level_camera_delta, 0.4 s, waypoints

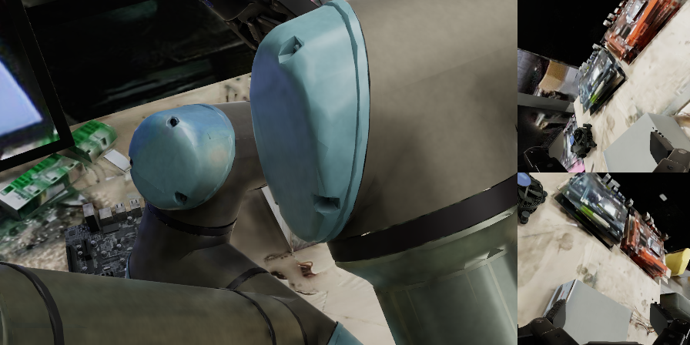R 30 532 692, 68 72 -13, 51 -59 -62, 88. L 77 522 556, 55 53 65, -9 81 -58, 88. Camera 719, -5 73 68, 100 7 0

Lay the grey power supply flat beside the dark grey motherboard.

R500498500500500500500 L500500500500500500500
